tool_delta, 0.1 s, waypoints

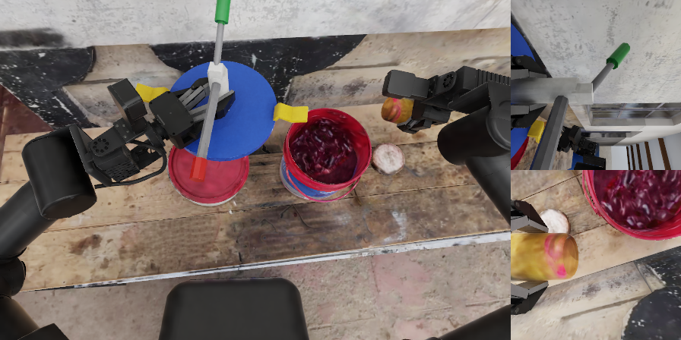R 393 640 377, -2 94 33, 20 -32 93, 64. L -33 484 315, 79 -2 61, 61 -2 -79, 30. Camera 865, 5 94 33, 100 -5 0

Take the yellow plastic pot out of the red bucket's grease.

R450494544508491530487 L498540547503502500470
